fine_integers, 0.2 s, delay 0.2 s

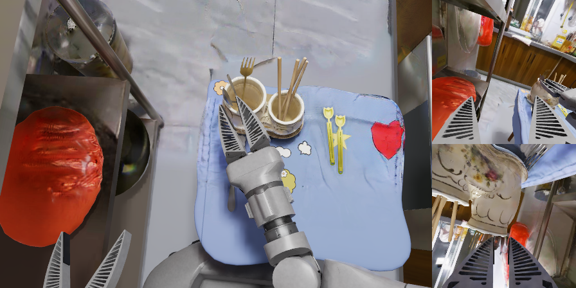R 601 41 176, 90 41 -16, -44 86 -26, 29. L 333 257 230, 92 -1 -38, 11 -95 30, 119. Camera 374 3 857, 22 9 -97, 9 -99 -7
60147,4111,17597,-5904,16287,1123,2879,33256,25726,23003,24337,3890,16257,11908

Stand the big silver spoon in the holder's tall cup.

61885,4975,17925,-5806,16219,1220,2900,33256,25726,23003,24337,3890,16257,11909
